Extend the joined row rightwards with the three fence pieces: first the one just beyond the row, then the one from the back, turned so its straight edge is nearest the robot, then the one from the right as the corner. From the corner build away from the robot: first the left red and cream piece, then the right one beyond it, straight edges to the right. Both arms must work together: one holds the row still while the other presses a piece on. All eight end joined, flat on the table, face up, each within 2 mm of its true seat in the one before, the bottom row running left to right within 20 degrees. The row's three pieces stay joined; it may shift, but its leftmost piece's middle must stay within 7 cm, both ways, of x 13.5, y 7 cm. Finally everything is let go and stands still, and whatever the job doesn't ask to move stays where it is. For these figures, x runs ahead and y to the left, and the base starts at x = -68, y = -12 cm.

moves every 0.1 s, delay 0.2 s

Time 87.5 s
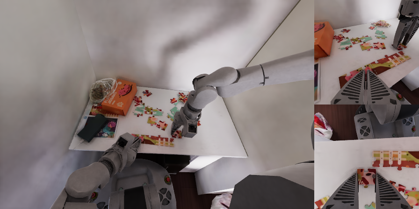C550 R551651325500600501400500506048e617522301 L500654315538566565587499451005e455584176 E486552

R500496499
R502500497
R502500497
R502501497
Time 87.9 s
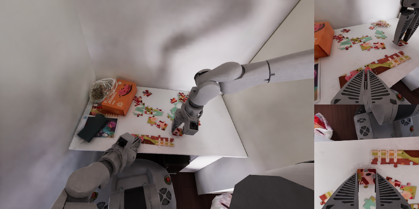C550 R551647326500600502400499506048e618521299 L500654315538566565587499451005e455584176 E486552

R501501497
R501500498
hold
hold
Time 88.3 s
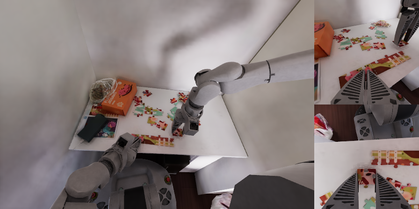C550 R551647326500600501400500506048e618521299 L500654315538566565587499451005e455584176 E486552

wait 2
R503504510500499500500e499503502
R510509532501498500500e496510506
R515512547501498500500e493515509
R516512535e494513508
R509509513e497508504
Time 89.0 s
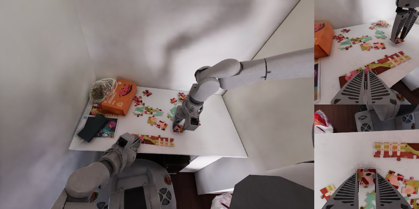C550 R554649334500600502400500504048e617523300 L500654315538566565587499451005e456584176 E486552

R502504503
R499501502
R499500503
R498500503
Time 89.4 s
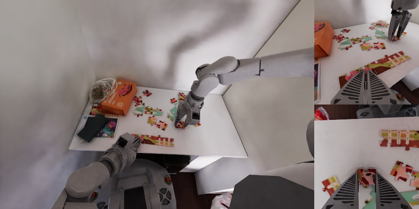C550 R557651340500600501400500504048e616526302 L500654315538566565587499451005e456584176 E486552

R498500503
R499500502
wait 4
R500501500
R500503500
R500503500
R500502501
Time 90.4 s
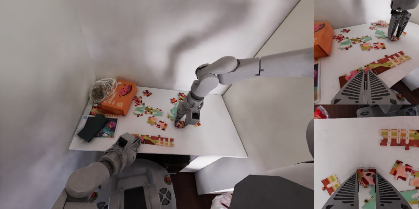C550 R557651340500600502400500504048e616526302 L500654315538566565587499451005e456584176 E486552

R500502501
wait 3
Re498496504
Re498496504
hold
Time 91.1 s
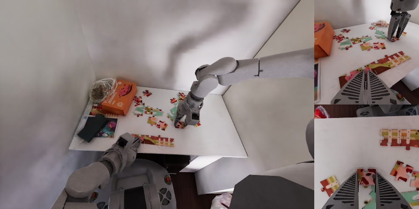C550 R557652340500600502400500504048e616526302 L500654315538566565587499451005e456584176 E486552

hold
hold
hold
hold
R500500500499500500514
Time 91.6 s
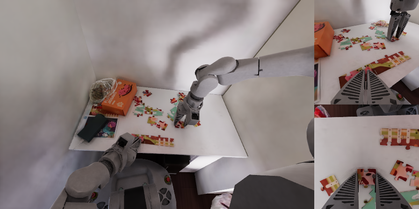C550 R557652340500600502400500504048e616525302 L500654315538566565587499451005e456584176 E486552

R500500500499500500506
R500498500
R499497499
R500487499
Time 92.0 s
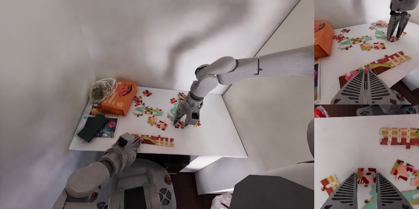C550 R557652341500600501400500504056e616525303 L500654315538566565587499451005e456584176 E486552

R501477498
R500471500
R500469500
R500481501
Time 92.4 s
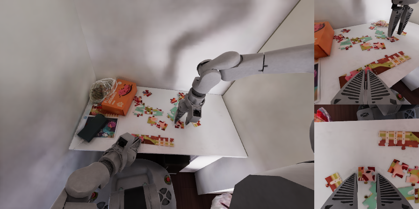C550 R557646340500600501400500504054e617523301 L500654315538566565587499451005e456584176 E486552

R500494501e500493500
Re499494501
R499498502
hold
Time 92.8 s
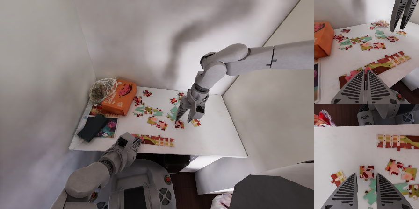C550 R557640340500600501400500504054e618521299 L500654315538566565587499451005e456584176 E486552

hold
hold
R501501504501499501500e500500500
R502504511503495502500e501500499
R505506518505491502500e501500499
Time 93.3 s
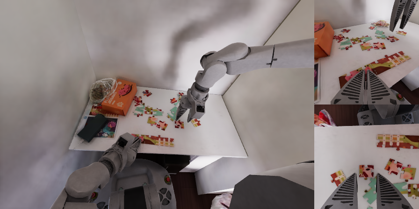C550 R557639341500600501400500504054e618520300 L500654315538566565587499451005e456584176 E486552

R510509520505488502500e501500499
R516511519504485502500e501499499
R523513514502484501500e501499499
R531513507500484499500e501499499
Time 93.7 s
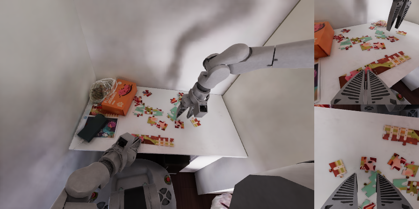C550 R559642348495600508401496489054e618520299 L500654315538566565587499451005e456584176 E486552

R538512499498484497500e501499498
R541510493496486496500e501499499
R540508490495489496500e501499499
R535506490495493496500e501499499
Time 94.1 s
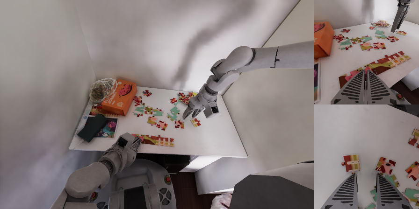C550 R572648351495600507406497467054e619520298 L500654315538566565587499451005e456584176 E486552

R523503493497496497500e500499500
R511502496498498498500e500500500
R504500499
hold
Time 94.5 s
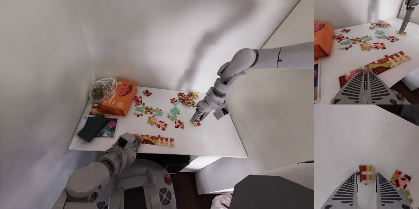C550 R584650348499600501409499459054e619519298 L500654315538566565587499451005e456584176 E486552

hold
hold
hold
hold
hold
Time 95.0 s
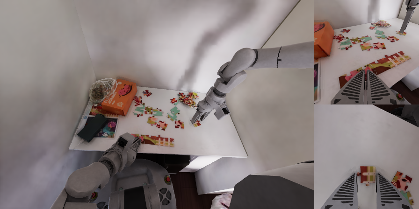C550 R584650348499600501409500459054e619520298 L500654315538566565587499451005e456584176 E486552

R500501500500500500505
R500502500500500500505
R500503500
R500503501
R499503502
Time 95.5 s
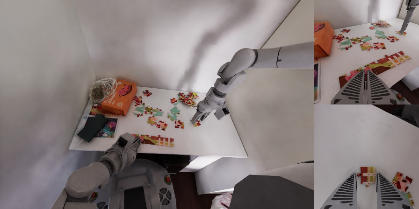C550 R584650348499600500409500458058e619520298 L500654315538566565587499451005e456584176 E486552

R499503502
R499503502
R499502502
R499502502
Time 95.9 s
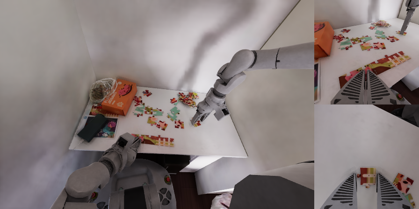C550 R585651347500600500409500458058e619520298 L500654315538566565587499451005e456584176 E486552

R499503502
R499503502
R499502502
R499501503
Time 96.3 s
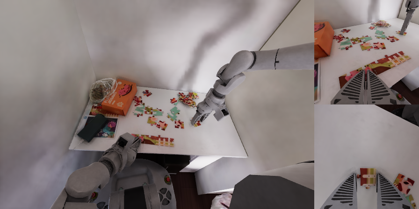C550 R585652347500600500409500458058e619520299 L500654315538566565587499451005e456584176 E486552

R499501503
R499501502
hold
hold
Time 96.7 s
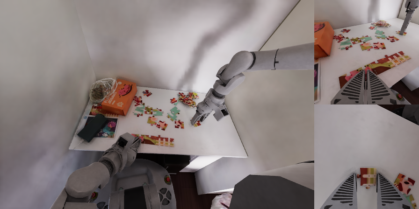C550 R585652348499600500409500458058e618520299 L500654315538566565587499451005e456584176 E486552

hold
hold
hold
hold
R500501500
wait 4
R500501500500500500495
R500501500500500500495
R500501500500500500494
R500500500500500500495
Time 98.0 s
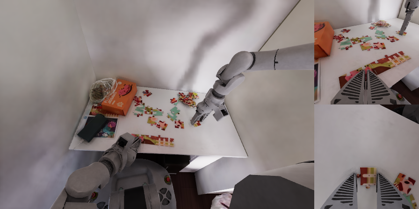C550 R584652348499600501409500458055e618521299 L500654315538566565587499451005e456584176 E486552

hold
hold
hold
hold
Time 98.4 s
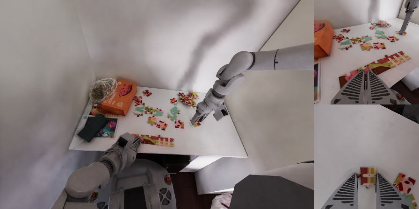C550 R584652348499600501409500458051e618521299 L500654315538566565587499451005e456584176 E486552

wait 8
R500501500500500500495
R500501500500500500495
R500501500500500500495
R500501500500500500508
hold
R500499500
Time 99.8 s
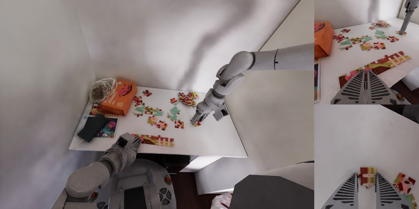C550 R584652348499600501409500458051e618521299 L500654315538566565587499451005e456584176 E486552

R500497500
R500483500
R501470499
R500463498
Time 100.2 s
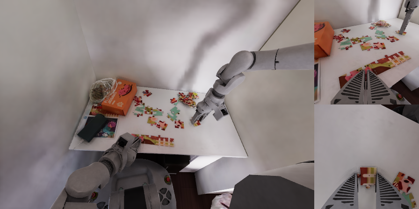C550 R584651349499600501409500458051e619520298 L500654315538566565587499451005e456584176 E486552

R500460499
R500476500
R500492500
R501500496
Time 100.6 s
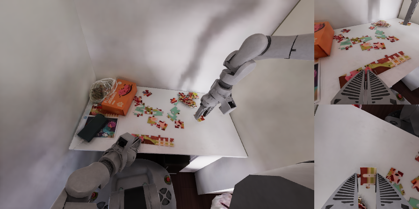C550 R584637349499600501409500458051e621517295 L500654315538566565587499451005e456584176 E486552

R501501495
R501501496
R501501496
R501500497
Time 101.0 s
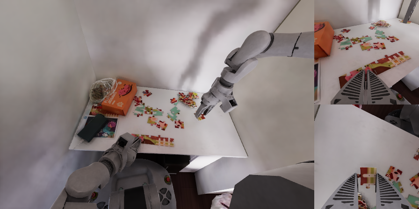C550 R584636349499600502409500458051e621516294 L500654315538566565587499451005e456584176 E486552

hold
hold
hold
hold
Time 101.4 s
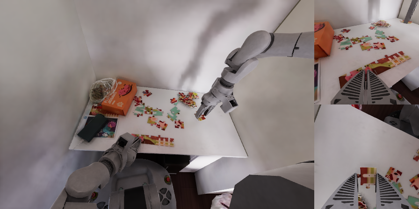C550 R584636348499600501409500458051e621516294 L500654315538566565587499451005e456584176 E486552

R500498500
R500496500
R500495500
R500495500
R499497501
Re499494502
